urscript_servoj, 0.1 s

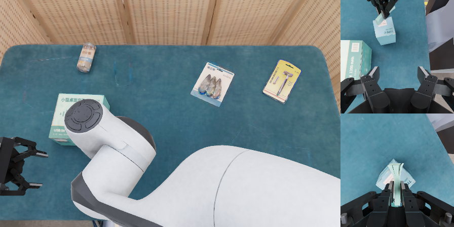R joints -4 22 54 -123 -20 135 139, 362 183 147, -5 5 -100, -85 52 7, 11. L joints -3 -32 37 -158 -5 121 72, 305 357 213, 4 -42 -90, -100 -6 -1, 67. Camera 243 8 859, 37 2 -93, 8 -100 1
servoj([-0.0771, 0.3901, 0.9501, -2.1473, -0.3477, 2.3502, 2.4266]) # right
rq_move(222) # right
servoj([-0.0541, -0.5646, 0.6522, -2.7490, -0.0869, 2.1047, 1.2653]) # left
rq_move(53) # left

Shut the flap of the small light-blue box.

servoj([-0.0116, 0.4186, 0.9088, -2.0985, -0.4025, 2.3130, 2.4706]) # right
rq_move(255) # right
servoj([-0.0555, -0.5496, 0.6555, -2.7193, -0.0822, 2.0739, 1.2681]) # left
rq_move(52) # left
